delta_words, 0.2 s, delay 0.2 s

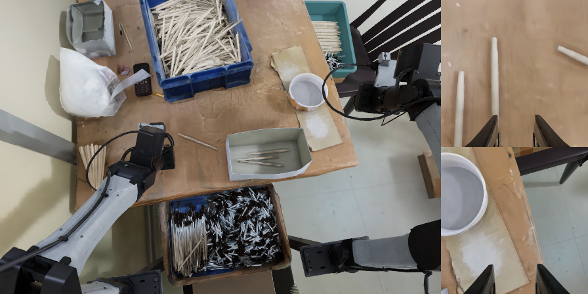R 388 593 317, 5 89 45, 99 1 -11, 31. L -183 717 204, 0 87 49, 100 -3 6, 28. Camera 760, 0 96 29, 100 0 0

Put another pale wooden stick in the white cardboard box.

R tipaway 0 L left 20 down 11 near 2 ccw 1 tipleft 1 open 1
